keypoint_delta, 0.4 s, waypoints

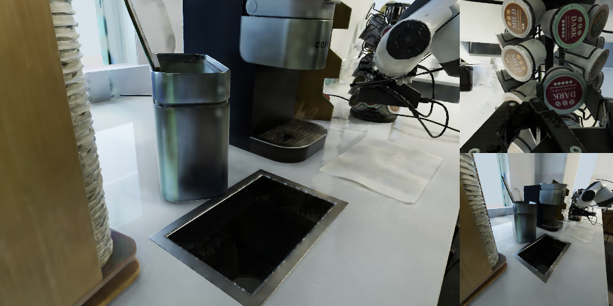R 445 145 896, 35 33 88, -93 -1 37, 49. Camera 297, 2 42 91, 100 -4 0

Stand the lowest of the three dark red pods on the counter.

R494486468497497501517499497
